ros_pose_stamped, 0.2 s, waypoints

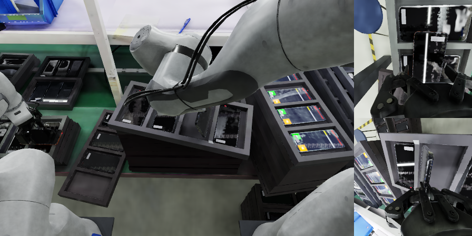R 374 -82 416, 15 -49 -86, 22 86 -45, 10. L 411 606 172, -1 -1 -100, 100 1 -1, 88. Camera -123 -5 991, 62 1 -79, 2 -100 0
right_pose: {position: {x: 0.3740, y: -0.0818, z: 0.4160}, orientation: {x: 0.089, y: 0.960, z: -0.245, w: 0.103}}
right_gripper: {position: 0.0104}
left_pose: {position: {x: 0.4110, y: 0.6064, z: 0.1721}, orientation: {x: 0.702, y: 0.712, z: -0.009, w: 0.002}}
left_gripper: {position: 0.0876}

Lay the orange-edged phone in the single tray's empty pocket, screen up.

right_pose: {position: {x: 0.3755, y: -0.0811, z: 0.4010}, orientation: {x: 0.088, y: 0.962, z: -0.237, w: 0.107}}
right_gripper: {position: 0.0000}
left_pose: {position: {x: 0.4140, y: 0.6070, z: 0.1639}, orientation: {x: 0.712, y: 0.703, z: 0.000, w: 0.000}}
